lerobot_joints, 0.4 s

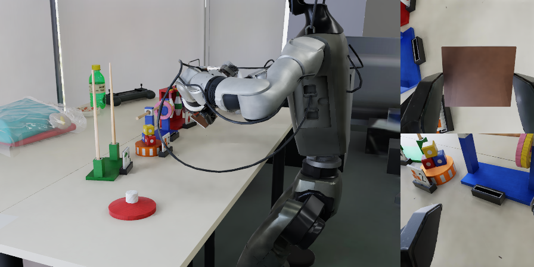R joints -9 -74 28 -22 74 1 6, 300 -124 108, 72 63 -29, 60 -78 -20, 66. L joints -26 72 -22 -16 -23 -7 -61, 245 92 116, 12 -78 -61, -87 22 -45, 49. Camera -159 1178 400, 34 -90 -27, -93 -35 0
{"right_j1.pos": -8.8, "right_j2.pos": -74.2, "right_j3.pos": 28.4, "right_j4.pos": -22.2, "right_j5.pos": 74.2, "right_j6.pos": 1.0, "right_j7.pos": 6.4, "right_grip.pos": 79, "left_j1.pos": -25.6, "left_j2.pos": 71.6, "left_j3.pos": -22.0, "left_j4.pos": -15.9, "left_j5.pos": -22.8, "left_j6.pos": -7.2, "left_j7.pos": -61.0, "left_grip.pos": 59}

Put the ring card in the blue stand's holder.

{"right_j1.pos": -19.4, "right_j2.pos": -81.1, "right_j3.pos": 26.3, "right_j4.pos": -19.7, "right_j5.pos": 85.7, "right_j6.pos": 13.1, "right_j7.pos": 27.0, "right_grip.pos": 79, "left_j1.pos": -31.4, "left_j2.pos": 57.7, "left_j3.pos": -23.0, "left_j4.pos": -5.1, "left_j5.pos": -21.4, "left_j6.pos": -24.3, "left_j7.pos": -61.8, "left_grip.pos": 46}
